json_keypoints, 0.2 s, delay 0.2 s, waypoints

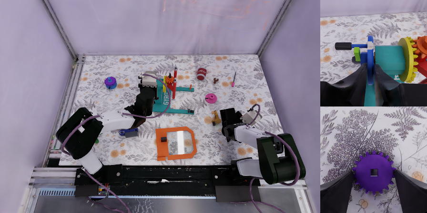R 233 -367 22, 43 -66 -61, -84 -54 -1, 67. L 395 75 182, 99 -7 -13, -7 -100 0, 9. Camera -194 15 965, 51 2 -86, 1 -100 -1
{"right": {"points": [180.9, -287.7, 95.3, 269.1, -343.7, 22.1, 196.2, -390.2, 20.9]}, "left": {"points": [276.8, 83.5, 198.4, 394.4, 60.3, 182.3, 396.5, 89.2, 182.3]}}

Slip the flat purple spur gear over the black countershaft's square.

{"right": {"points": [179.3, -288.1, 117.3, 250.1, -355.0, 43.6, 211.7, -379.6, 43.1]}, "left": {"points": [277.0, 83.1, 196.7, 395.0, 64.4, 182.1, 396.5, 84.3, 182.2]}}
